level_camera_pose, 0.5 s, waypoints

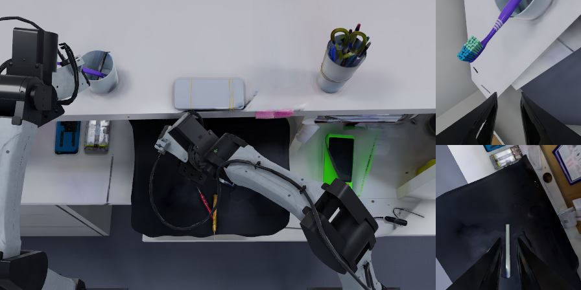R -56 959 331, -31 90 29, 44 -14 89, 25. L -349 726 377, -44 79 43, 42 60 -68, 39. Camera 1049, 1 93 36, 100 -1 0
R486740333469590529544486589025 L413681344456579543542560432039

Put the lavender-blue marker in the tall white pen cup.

R484740331467591527541488590026 L413682344456579543542560432040
